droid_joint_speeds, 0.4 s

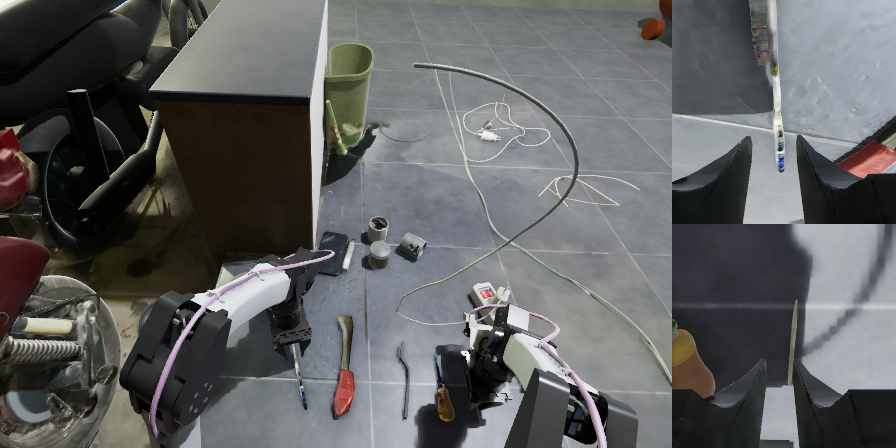R joints -23 88 43 -41 -3 -22, 194 -316 17, 8 2 -100, -1 -100 -2, 19. L joints -24 109 75 -56 0 -41, 278 81 47, -1 1 -100, 29 -96 -1, 31. Camera -44 -3 821, 68 0 -74, 3 -100 3

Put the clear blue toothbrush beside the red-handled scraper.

[0.01, -0.09, 0.16, -0.16, 0.01, 0.00, 0.78, 0.00, 0.07, -0.11, 0.14, -0.01, -0.01, 0.66]
